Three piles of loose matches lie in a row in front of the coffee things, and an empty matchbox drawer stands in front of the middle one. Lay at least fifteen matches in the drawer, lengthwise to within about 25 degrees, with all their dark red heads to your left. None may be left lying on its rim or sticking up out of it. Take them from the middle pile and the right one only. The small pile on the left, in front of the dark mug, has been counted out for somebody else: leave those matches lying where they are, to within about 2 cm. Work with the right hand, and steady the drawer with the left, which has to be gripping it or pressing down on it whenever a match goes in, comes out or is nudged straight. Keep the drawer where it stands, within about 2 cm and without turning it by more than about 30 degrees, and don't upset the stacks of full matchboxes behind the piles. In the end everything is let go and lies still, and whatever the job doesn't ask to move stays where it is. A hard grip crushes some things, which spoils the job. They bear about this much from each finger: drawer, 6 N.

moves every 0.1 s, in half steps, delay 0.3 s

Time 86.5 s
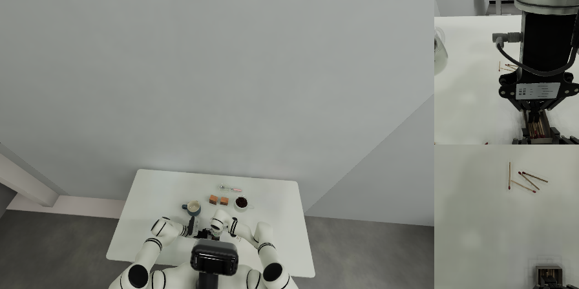C553 R509830320500600500494500400001e556739300 L503830319579562494493500400032e448731305

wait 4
R500500500500500500507
R500500500500500500507
R498500500500500500505
hold
hold
hold
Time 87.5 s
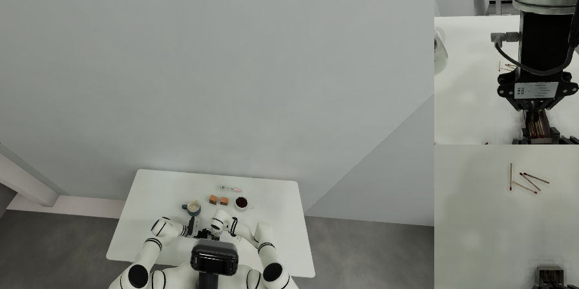C553 R509830320500600500494500400004e556739300 L503830319579562494493500400032e448731305

R498492502500494500507
R498482502500486500507
R496474513500452502500
R493474523502424502500
R492484531504412501500
R490494532504406503500e498462533
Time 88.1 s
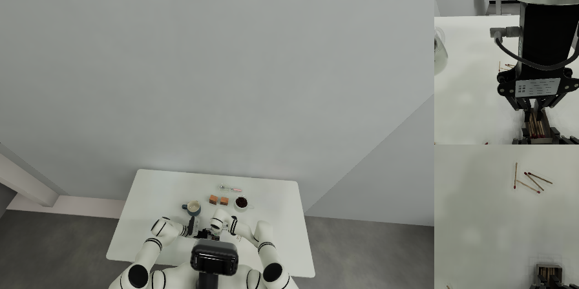C553 R508827320500600499512499401010e556736302 L503830319579562494493500400032e448731305

R492498533506408501500e498464529
R492496535506408501500
R490496532506406501500
R492496531506408501500
R492498531506408499500
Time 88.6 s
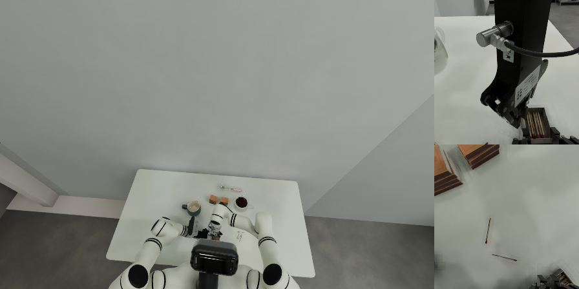C553 R506826327497600501585503447010e556729309 L503830319579562494493500400032e448731305

R492498531508408499500
R489500528508416499500
R491502525506424499500
R494502517504452499500
R497502508502478500500
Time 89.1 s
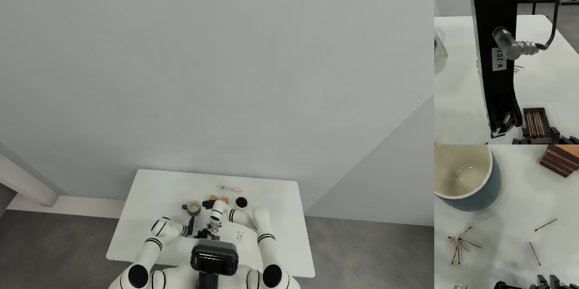C553 R503826334495600504594504533010e554724312 L503830319579562494493500400032e448731305

R498502502500490500500
hold
hold
hold
R493518507494498497500
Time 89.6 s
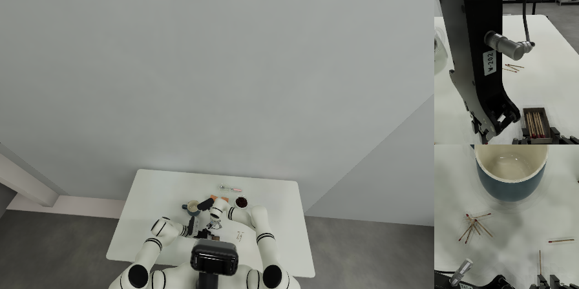C553 R503826337494600504584503555010e550723312 L503830319579562494493500400032e448731305

R486536516487498492500
R480532517491502493500
R475522509
R484516504
R492512499
R496508497
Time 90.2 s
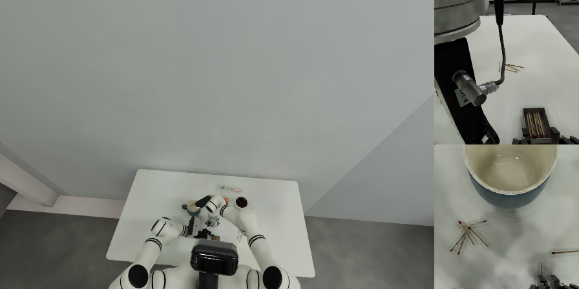C553 R501832340498600498583503555010e538724310 L503830319579562494493500400032e448731305

R498504498e504500501
R498504498500500502495e508502503
R496506499500500502495
R496506497500500502495
R499504496
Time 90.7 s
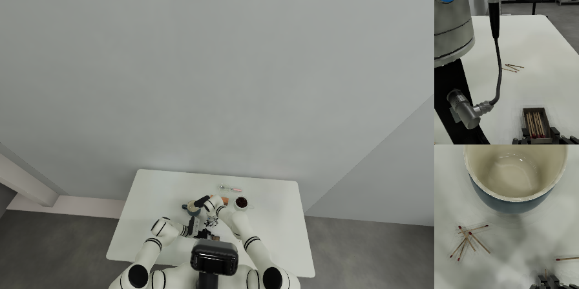C553 R500834341499600499583502555006e531724307 L503830319579562494493500400032e448731305

R499504496
R499504496
R499504496
R499504496500500500508
R499504496
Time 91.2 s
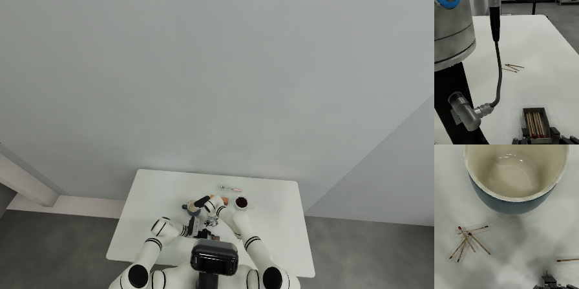C553 R500834341498600499583502555001e532724307 L503830319579562494493500400032e448731305

R499504496
R499504496
R499504496
R499470496
R498438496
R508422499500520500500
R518420498500542498500
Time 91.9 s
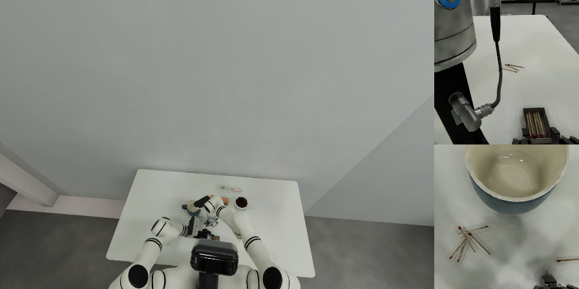C553 R498832340498600499584503555001e535723309 L503830319579562494493500400032e448731305

R520454485500570498500
R521486477500596498500
R522500467498602496500
R522500467499602496500
R520500465500602498500
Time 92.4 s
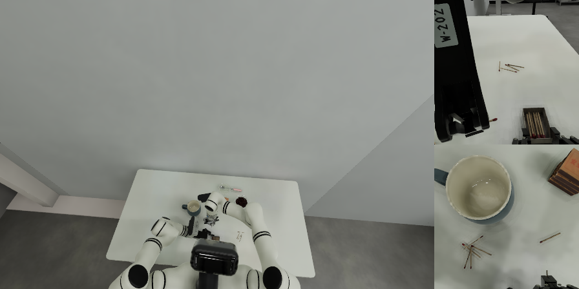C553 R500818337497600499599503513001e546717315 L503830319579562494493500400032e448731305

R520500465500602498500
R520506467500602498500e526536481
R518510465500602498500e523544475
R517536460498594498500
R512556464498584500500
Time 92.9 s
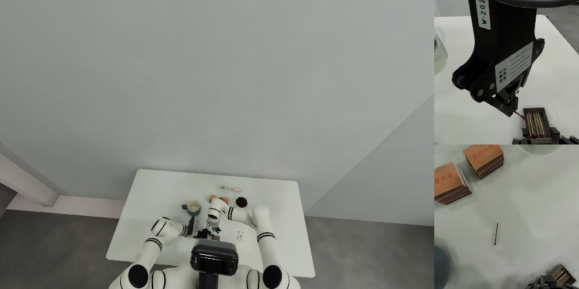C553 R505818329499600500564501423001e553722313 L503830319579562494493500400032e448731305

R507556473498554500500
R504548481498526500500
R499524492500512500500
R501508496
hold
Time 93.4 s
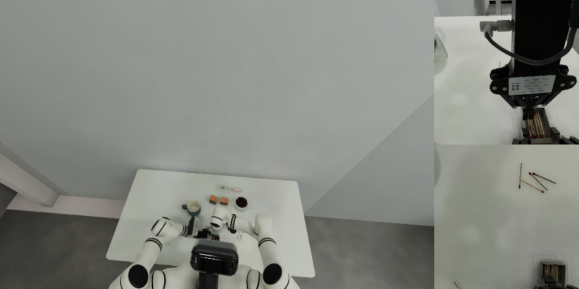C553 R508829322500600500495500400001e556732306 L503830319579562494493500400032e448731305

hold
hold
R502500500500500500514
R502500500500500500506
hold
hold
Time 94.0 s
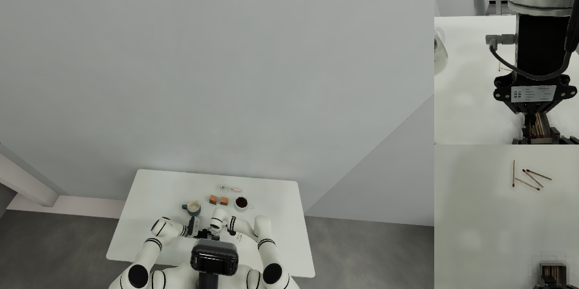C553 R508830321500600500494500400005e556734305 L503830319579562494493500400032e448731305

hold
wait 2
R508490501500500502506
R515482504500500502506
R552478516501502508500
R582476524502504516500
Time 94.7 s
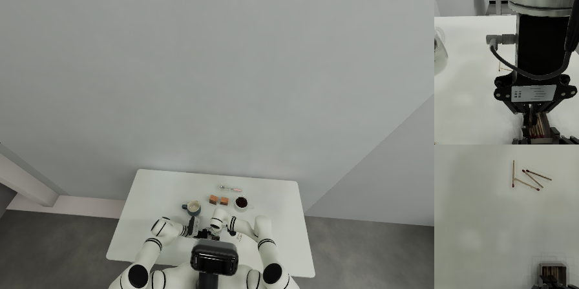C553 R508830321500600500494500400005e558733305 L503830319579562494493500400032e448731305

R613488532500508516500
R617500532500508518500
R610510528502508516500
R604518525502508514500
R569516517499508510500
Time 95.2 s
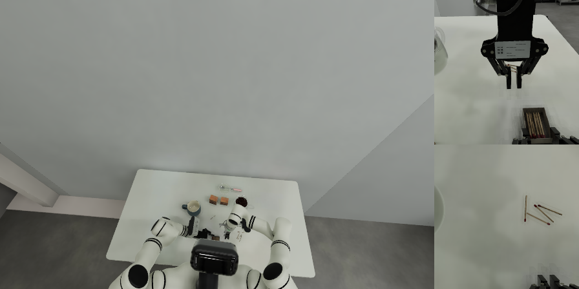C553 R527825327487599501494500400010e579730301 L503830319579562494493500400032e448731305

R541514509499508504500
R511506505
R504502503
R499498504
R499498504
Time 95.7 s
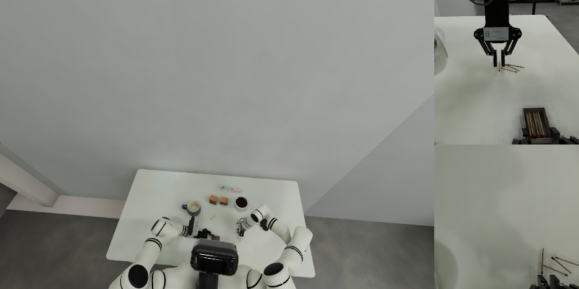C553 R542829330479598501491500400010e593728293 L503830319579562494493500400032e448731305

R499498504
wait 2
R514508500
R528514500
R534518496
R528518496
R514516496
R504512498
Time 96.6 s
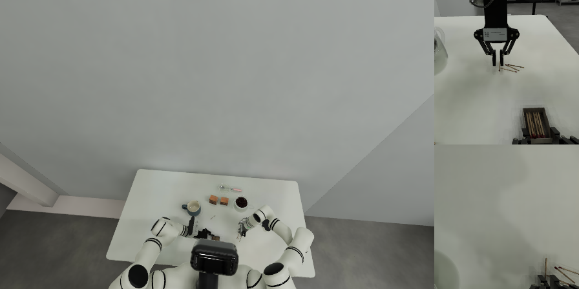C553 R545830330479598502491500400010e594728292 L503830319579562494493500400032e448731305

R498508498
R498506496
R498504496500498500495
R498506496500498500495
R498506496500500500495
